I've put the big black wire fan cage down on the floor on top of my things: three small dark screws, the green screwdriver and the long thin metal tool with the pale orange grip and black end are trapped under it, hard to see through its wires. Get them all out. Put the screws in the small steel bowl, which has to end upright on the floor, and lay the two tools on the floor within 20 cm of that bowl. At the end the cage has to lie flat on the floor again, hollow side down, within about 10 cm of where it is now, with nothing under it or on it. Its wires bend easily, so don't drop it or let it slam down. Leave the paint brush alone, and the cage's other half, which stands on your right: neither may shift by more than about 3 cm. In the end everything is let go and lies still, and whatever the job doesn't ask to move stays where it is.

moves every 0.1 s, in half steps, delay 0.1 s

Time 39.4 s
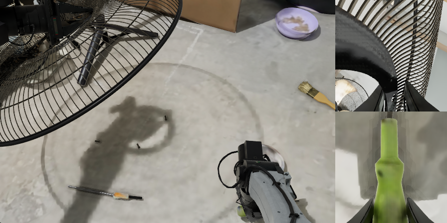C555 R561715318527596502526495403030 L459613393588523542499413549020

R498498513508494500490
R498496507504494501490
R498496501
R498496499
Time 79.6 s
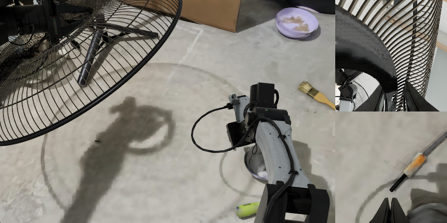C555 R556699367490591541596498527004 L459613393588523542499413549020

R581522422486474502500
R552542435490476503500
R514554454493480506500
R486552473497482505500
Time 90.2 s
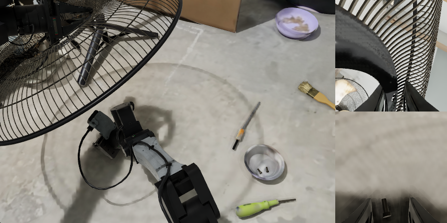C555 R445719377428561534543500590037 L459613393588523542499413549020

R495550491494500495500
R500550485492498494500
R505552482491500490468
R507552481489500491468
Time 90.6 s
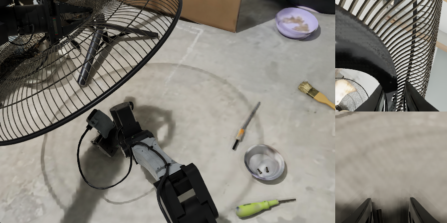C555 R444718379427558536543499590029 L459613393588523542499413549020

R509552481489500491484
R512552484489500491500
R514536485488500489500
R514520483488500489500
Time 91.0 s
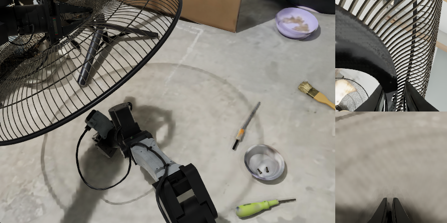C555 R443719378426557536543499590006 L459613393588523542499413549020

R514522483488500489500
R513522486491500490500
R513522486491500492500
R513522486491500492500
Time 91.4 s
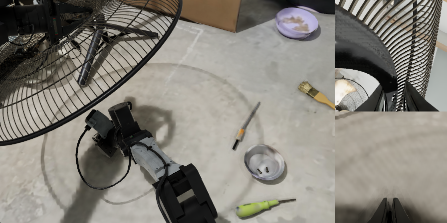C555 R443719378427559535543500590006 L459613393588523542499413549020

R513522486491500492500
R513522486491500492500
R513522486491500492500
R513522486491500492500
R511522486491500492500
R511522486491500492500
R511520486493500492500
R511518486494500493500
R511518488494500493500
R511518486494500493500
R511520486493500492500
R511520486491500492500
R511520486491500492500
R511518486494500493500
R511518488494500493500
R511518488494500493500
R511520486492500494500
R522502481491502490500
R533484476490504488500
R551452468488506487500
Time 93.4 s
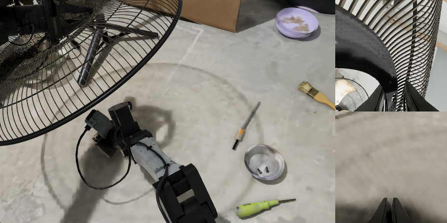C555 R443719377428560535543500590006 L459613393588523542499413549020

R565420464489508484500
R581384464492508486500
R596348472497510488500
R625352478499510490500
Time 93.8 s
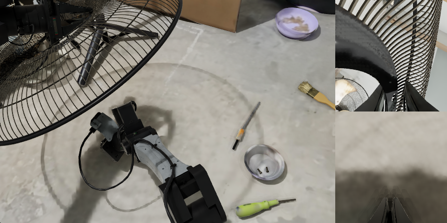C555 R453714370436570530547506588006 L459613393588523542499413549020

R646376480501510489500
R664430477496510487500
R669470478494508485500
R666486477494506485500
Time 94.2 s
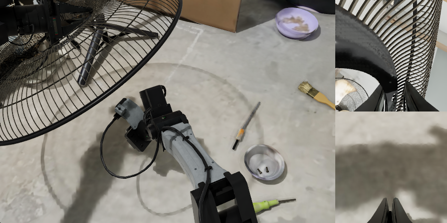C555 R476698368443575533554505584006 L459613393588523542499413549020

R660484478496504487500
R656472477499502488500
R655464480501502489500
R654464478500502487500
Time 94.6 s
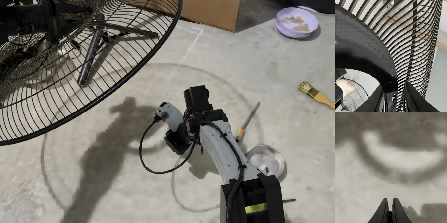C555 R505701366453583530561506579006 L459613393588523542499413549020

R655470476499500488500
R655474474498500486500
R655474476498500486500
R655468482500500485500
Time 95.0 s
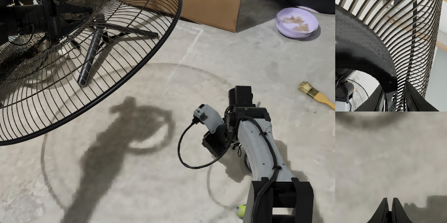C555 R532701363460588527566507575006 L459613393588523542499413549020

R656470486500500485500
R652486485497500484500
R647508482492500486500
R611540480490498488500
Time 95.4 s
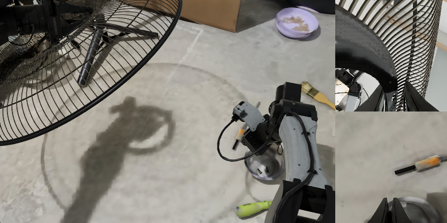C555 R559697362469590530571501571006 L459613393588523542499413549020

R578558483494496493500
R538560489497494497500
R512558497499492498500
R502538506504494499500
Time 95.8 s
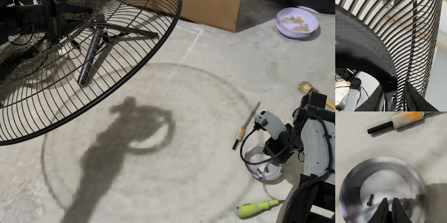C555 R573705358473593525572502570006 L459613393588523542499413549020

R500520508506496500500
R499504511506496500500
R499500511506496500500
R498500509506496500500
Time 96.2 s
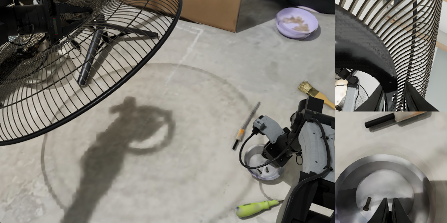C555 R573709358473593524571502570006 L459613393588523542499413549020

R498500509504498501500
R498500507
R498500507
R498500507
R498500507
R498500507
R498500507
R498500507
R497500505
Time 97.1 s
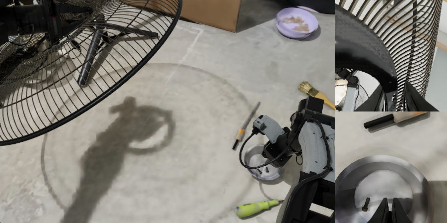C555 R573708359473593525571501571006 L459613393588523542499413549020

R497500503
R497500503
hold
R496502501
hold
R496502501
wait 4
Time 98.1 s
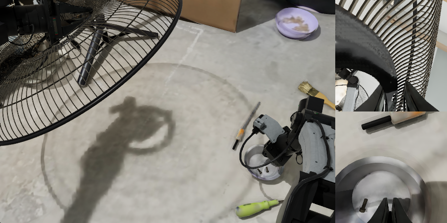C555 R573708359474593526570500571006 L459613393588523542499413549020

R496502499
hold
hold
hold
hold
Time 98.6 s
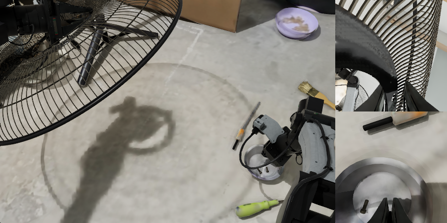C555 R573709359473593526570501571006 L459613393588523542499413549020

hold
R500516500 L509518495501500504490
R499532498 L518534491502500508490
R499542498 L531558485504500513490
R501544502 L539568478509500518490
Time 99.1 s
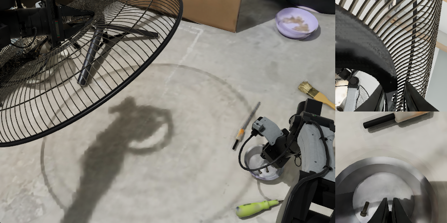C555 R573712358472593525570502571006 L460617393587525542501413550020

R504526507504500499516 L550576473516502520490
R505508509506500498516 L552578470523502522490
R505496509506500498511 L558588471528500525490
R504494507 L563596473531500528490
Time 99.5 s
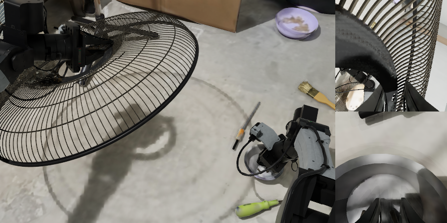C555 R572717358472593525570502571021 L469635387585535539513414550020

R503472503 L567602474534498530490
R502450501 L567606478534498532490
R502414501 L564606483536496531490
R503378503 L561606488536496531490
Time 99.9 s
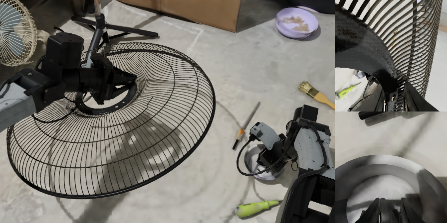C555 R572716358472593524570503571021 L481657379580547538530415543020

R504342491503500497514 L554614499533496526490
R502322470502500499514 L548630509527494521490
R499314446500500500525 L530640518521494515490
R497312432500500500518 L516638520515492510490
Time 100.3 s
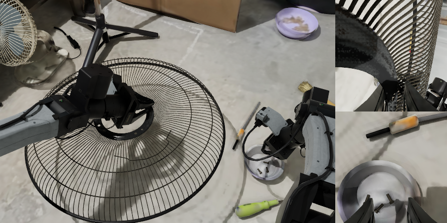C555 R573698360472593526570501572038 L490675374575552540542415533019

R495330426498500501522 L504612522514492504490
R498354428496502501513 L505586524515494500490
R495388433494502502513 L507556523515496496490
R490418436498502501507 L508544521515498496490
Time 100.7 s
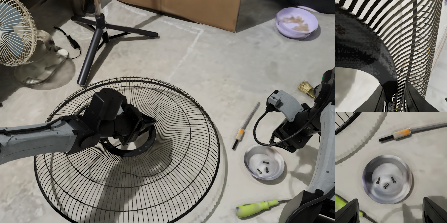C555 R574675356474592529569497572064 L490695374571556542545417534019

R490452445494502502500 L506528515513498496490
R492460457 L503520512510498499490
R494462466 L500514508509498502490
R495466470 L500514508507498502490
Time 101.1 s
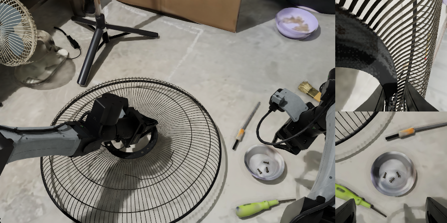C555 R573671352473592528570499572069 L491698375573552544542415531019

R496466472 L497518505506498505490
R498466473 L497520505504498505490
R498466473 L495522506504498505490
R497470474 L495522506504498505490
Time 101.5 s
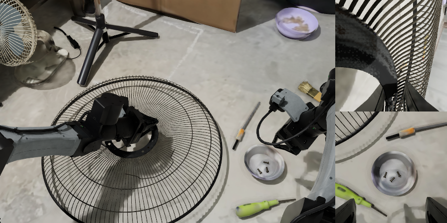C555 R573670351473592528570499572069 L491697376574551545541414530019

R495476476 L497522503504498505490
R495480476 L497520503504498505490
R495480476 L497522503504498505490
R495480476 L495522506504498505490
R496480478 L495522506504498505490
R495480476 L497520503504498505490
